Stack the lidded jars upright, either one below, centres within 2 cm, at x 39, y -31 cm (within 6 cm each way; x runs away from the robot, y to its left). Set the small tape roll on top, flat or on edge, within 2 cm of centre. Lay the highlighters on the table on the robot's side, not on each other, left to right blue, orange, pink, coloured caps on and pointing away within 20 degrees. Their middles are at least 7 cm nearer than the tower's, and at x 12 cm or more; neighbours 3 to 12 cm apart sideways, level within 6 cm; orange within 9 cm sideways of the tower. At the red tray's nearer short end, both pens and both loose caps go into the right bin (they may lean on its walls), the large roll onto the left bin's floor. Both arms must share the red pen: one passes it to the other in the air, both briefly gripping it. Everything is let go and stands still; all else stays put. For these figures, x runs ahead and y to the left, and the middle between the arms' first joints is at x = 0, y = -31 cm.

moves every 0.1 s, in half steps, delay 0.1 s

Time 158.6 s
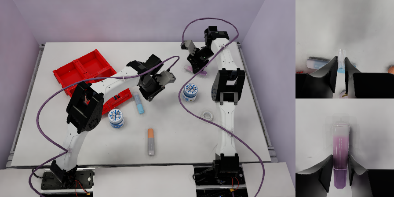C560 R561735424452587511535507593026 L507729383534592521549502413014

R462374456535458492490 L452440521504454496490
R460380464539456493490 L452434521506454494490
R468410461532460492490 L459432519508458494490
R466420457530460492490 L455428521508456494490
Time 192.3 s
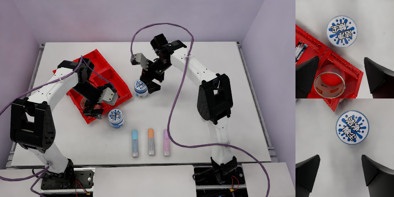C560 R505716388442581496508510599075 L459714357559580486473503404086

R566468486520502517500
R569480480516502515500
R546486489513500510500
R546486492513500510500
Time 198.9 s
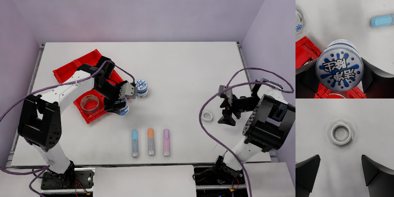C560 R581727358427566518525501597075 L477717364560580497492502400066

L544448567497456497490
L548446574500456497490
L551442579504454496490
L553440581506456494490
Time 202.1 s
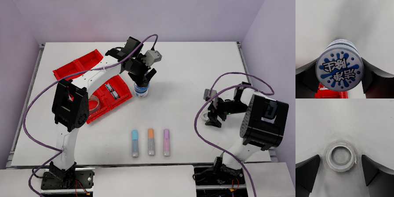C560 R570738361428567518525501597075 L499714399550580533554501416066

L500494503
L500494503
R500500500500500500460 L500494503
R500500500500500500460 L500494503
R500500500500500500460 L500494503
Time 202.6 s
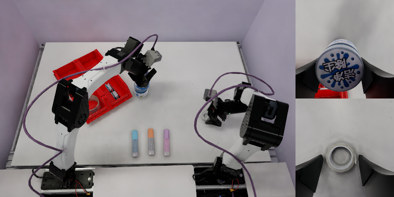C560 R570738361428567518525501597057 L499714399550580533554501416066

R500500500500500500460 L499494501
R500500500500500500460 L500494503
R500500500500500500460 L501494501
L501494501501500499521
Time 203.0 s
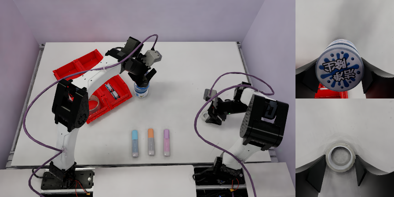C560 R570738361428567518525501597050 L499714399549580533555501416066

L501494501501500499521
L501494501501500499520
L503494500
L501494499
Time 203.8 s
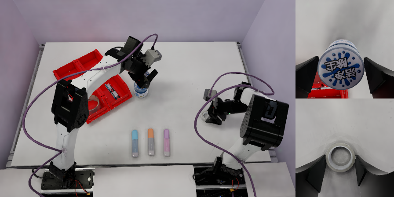C560 R570738361428567518525501597050 L499713399550580534555502416085

R478428520 L503424500
R454402534 L500394497
R420390543 L494384489494502503500
R406392546 L487398479487500507500
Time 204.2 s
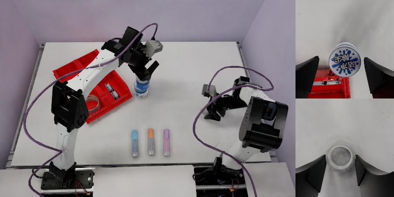C560 R565730364428567517523500597050 L501696402553575540555505417085

R415410543496508502490 L472466465480500512500
R427426541494510500490 L461536454473502516500
R439434541496512499490 L449584443467502521500
R440436545500512497490 L442566439475502515500
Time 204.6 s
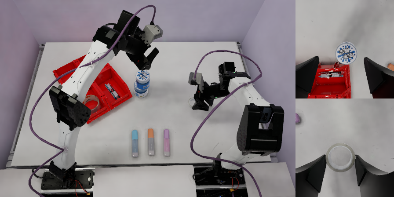C560 R550718368426566513520503598050 L500683400553575540555505417085

R440438548501510496490 L438526443489502506500
R440442554503510494490 L434502442
R441444559504510493490 L437488451506502494500
R439452561504512493490 L442498453506504494500
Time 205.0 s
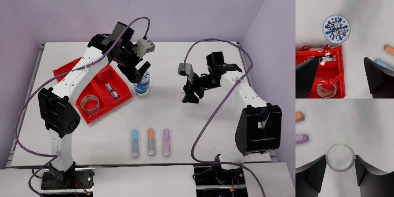C560 R538709372425565512520505598050 L489689389547582533556501417085

R439454558504512493490 L444512452501506496500
R438454559506512494490 L445522450500506497500
R438450562507510493490 L445524450499506499500
R438452562507510493490 L447522449
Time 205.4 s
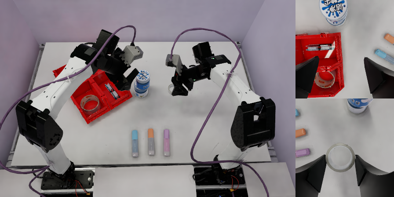C560 R526703377426566511520506598050 L479689380548580535556503417085

R436456561507510493490 L451516453498506496500
R436460555504512493490 L454518456497506497500
R436464552504512493490 L457522456497506497500
R433468555504512493490 L467522463496506499500
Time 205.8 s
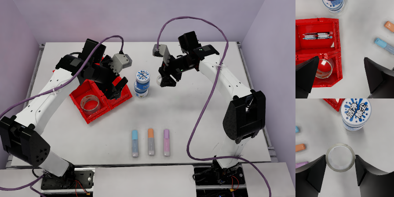C560 R514696384426566512520505598050 L470689372549579537556504417085

R432472557504510493490 L474524469493506499500
R432474557504510493490 L480520478493506499500
R438494554504510493490 L488524486492506500500
R449510548504510493490 L494526489490504499500
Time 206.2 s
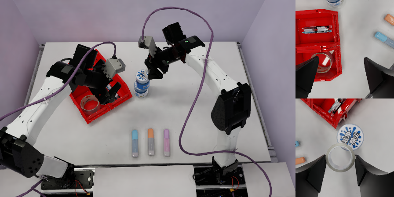C560 R501692390426566512520505598050 L465689367549578538556505417085

R460520542504510493490 L500524492490504499500
R473516540506510494490 L501524493490504499500
R485514536508510497490 L501520496492504500500
R495510531511510497490 L501518496492504500500
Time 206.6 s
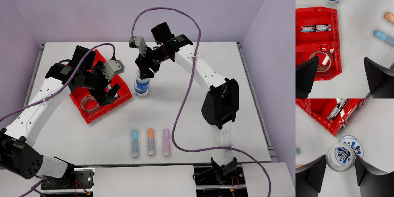C560 R494697392428568510521508597050 L465689367550578538556505417085

R499508530514508500490 L500518497492504500500
R501514528513508498490 L500518497492502500500
R502510524513506498490 L500518497493502502500
R501502528516506501490 L500516497493500502500
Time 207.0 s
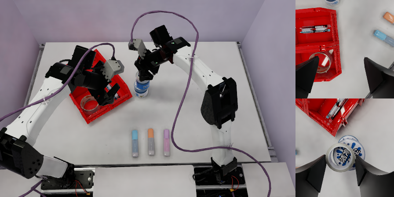C560 R494701392428569510522509597050 L465690367551578536554503416085

R501500528516506501490 L500508497
R501502525516506501490 L500502497
R505502521513506498490
R506500517510506496490
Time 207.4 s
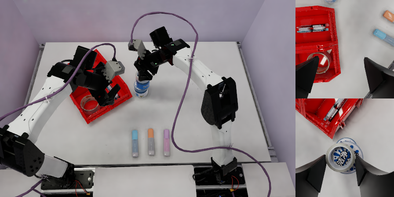C560 R493702393427567512522506597050 L465692366551579534554502416086

R507500515507506496490
R509500514507506496490
R509500514507506496490
R509500514507506496490
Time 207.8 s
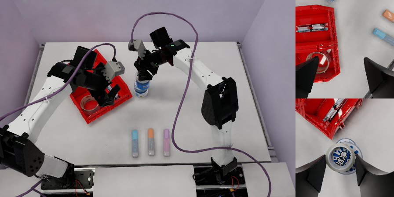C560 R493702394427567512522506597050 L465692366550580534554501416086

R509500514507506496490
R507500513507506496490
R509500508504506496490
R507500504
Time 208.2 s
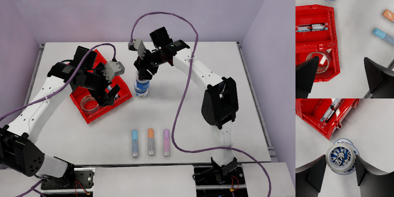C560 R493702395427567515523504597050 L465692366550580534554501416086

R506498503
R506498500
hold
hold
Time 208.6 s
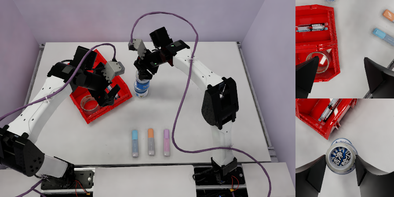C560 R493702396428568517525502597050 L465692366550580534554501416086

hold
hold
hold
hold
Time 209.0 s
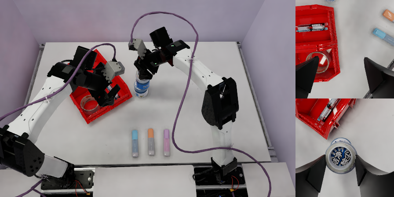C560 R493702396429568517525502597050 L465692366550580534554501416086

R500500497500498500524
R500500497500498500524
R500500497500498500522
R496492502
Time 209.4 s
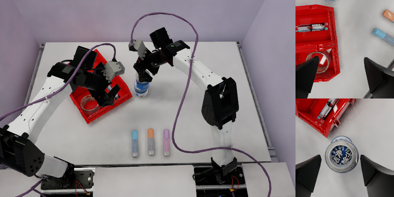C560 R494703395430570517526503597072 L465692366550580534554501416086

R493488504504498504500
R492488506504498504500
R492488506504498504500
R493466507504498504500
R492444509504498504500
R492404509504498504500
R493378504
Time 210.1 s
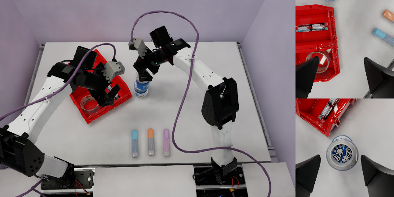C560 R494698395429569518526502597073 L465692366550580534554501416086

R512420481
R532484458487498496500
R551540430477498489500
R560530419483498492500
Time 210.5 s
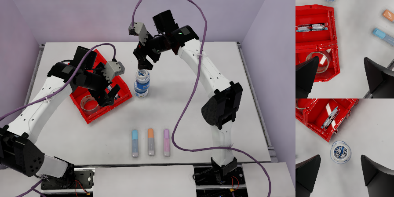C560 R495683394427566521526498597073 L465692366550580534554501416086

R555492428
R548468441504496504500
R537468455507496507500
R528486465504496504500
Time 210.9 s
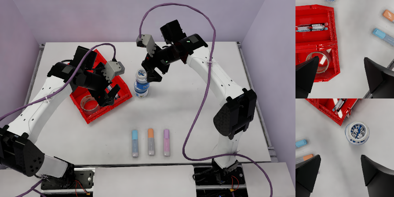C560 R504684382430569517526503597073 L465692366550580534554501416086

R521502473
R517504483
R510504493
R508500494
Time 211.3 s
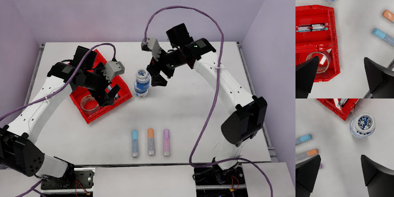C560 R507682377430569517525503597073 L465692366550579534554501416086

R507498493
R508498491
R510496490
R510496490
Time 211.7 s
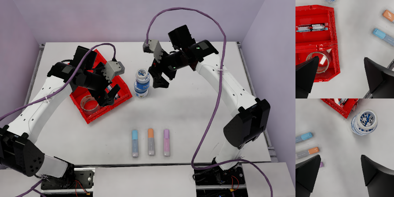C560 R509682375430569517525502597073 L465692366550579534554501416086

R507498493
R503500497
hold
R500506503
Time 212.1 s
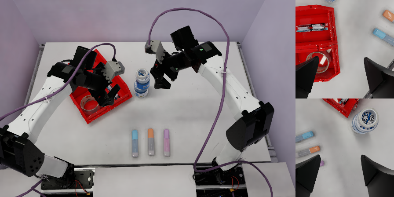C560 R510681373429569517525502597073 L465692366550579534554501416086

R500506503
R499504504
R499504504
R499500504
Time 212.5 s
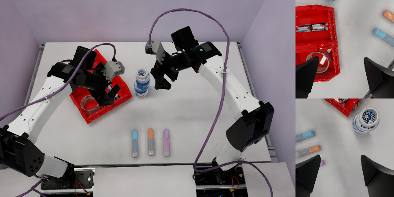C560 R510682373429569517525502597073 L465692366550580534554501416086

R497502503
hold
hold
hold
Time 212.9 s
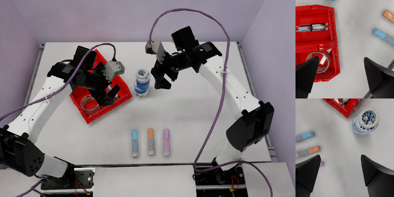C560 R510682373428568516524502597073 L465692366550580534554501416086

hold
hold
hold
hold
